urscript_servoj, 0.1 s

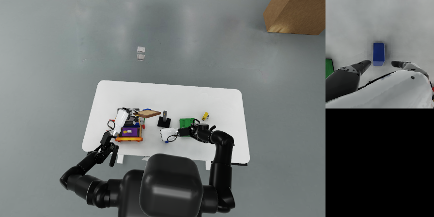R joints 80 -10 -39 66 -120 -30 16, 346 -28 41, 0 5 -100, -15 99 5, 36, tips -19 114 202, -19 174 220, -32 110 174, -53 115 167, -72 125 156. L joints -12 36 -45 -91 88 39 -19, 418 157 288, 32 -93 -18, 73 12 67, 13, tips 30 117 189, 33 168 199, 39 126 148, 60 131 142, 82 134 135. Camera 37 5 1247, 41 0 -91, 4 -100 1
servoj([1.3935, -0.1660, -0.6799, 1.1432, -2.1015, -0.5189, 0.2782]) # right
rq_move(150) # right
set_thumb([-0.019, 0.114, 0.202]) # right
set_index([-0.019, 0.174, 0.220]) # right
set_middle([-0.032, 0.110, 0.174]) # right
set_ring([-0.053, 0.115, 0.167]) # right
set_little([-0.072, 0.125, 0.156]) # right
servoj([-0.2127, 0.6266, -0.7869, -1.5848, 1.5405, 0.6881, -0.3374]) # left
rq_move(216) # left
set_thumb([0.030, 0.117, 0.189]) # left
set_index([0.033, 0.168, 0.199]) # left
set_middle([0.039, 0.126, 0.148]) # left
set_ring([0.060, 0.131, 0.142]) # left
set_little([0.082, 0.134, 0.135]) # left

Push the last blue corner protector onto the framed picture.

servoj([1.3744, -0.1552, -0.6838, 1.1181, -2.1063, -0.5306, 0.2779]) # right
rq_move(131) # right
set_thumb([-0.019, 0.115, 0.202]) # right
servoj([-0.2118, 0.6255, -0.7885, -1.5848, 1.5420, 0.6869, -0.3367]) # left
rq_move(255) # left
set_thumb([0.030, 0.118, 0.189]) # left
